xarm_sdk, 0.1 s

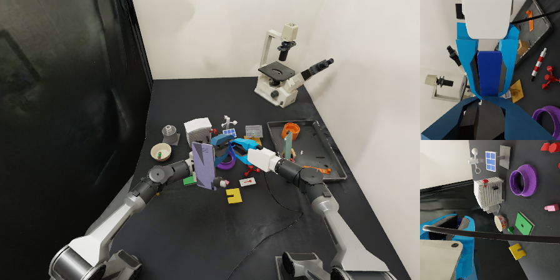R 390 -92 253, 74 59 -32, -41 1 -91, 12. L 340 -71 274, 55 -80 -26, -41 1 -91, 48. Camera -112 -6 858, 66 1 -75, 1 -100 -1
right.set_servo_cartesian([389.7, -92.5, 252.6, -109.3, 14.4, -56.1])
right.set_gripper_position(70)
left.set_servo_cartesian([340.4, -71.2, 274.1, -105.9, -18.9, -140.3])
left.set_gripper_position(270)

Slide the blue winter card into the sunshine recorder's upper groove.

right.set_servo_cartesian([389.8, -92.5, 252.8, -109.3, 14.3, -56.0])
right.set_gripper_position(19)
left.set_servo_cartesian([328.9, -53.7, 277.9, -105.9, -18.9, -140.3])
left.set_gripper_position(274)
